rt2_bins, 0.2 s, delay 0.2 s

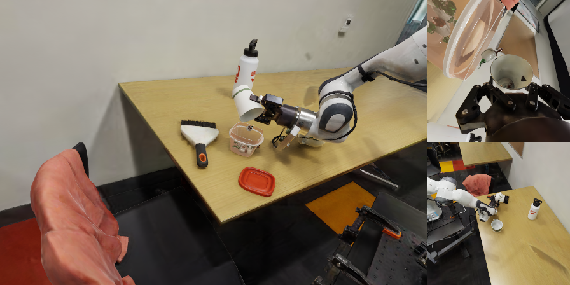R 662 -207 165, 86 49 9, -32 42 85, 78. Camera 257 552 544, 47 -69 -55, -75 -64 16

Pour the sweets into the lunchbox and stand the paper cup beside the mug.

0 124 130 127 109 114 125 29
